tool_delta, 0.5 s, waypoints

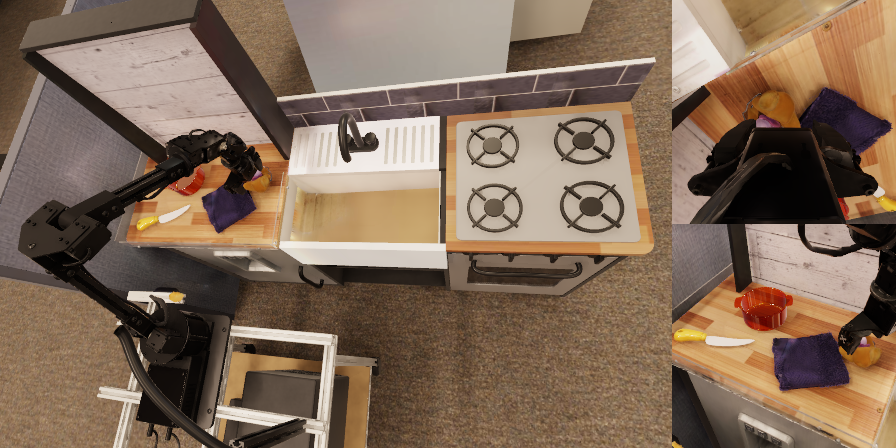R -378 646 367, -15 98 9, -53 0 -85, 51. Camera 700, -26 90 34, 96 28 0

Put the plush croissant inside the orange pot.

R512488501502500503501
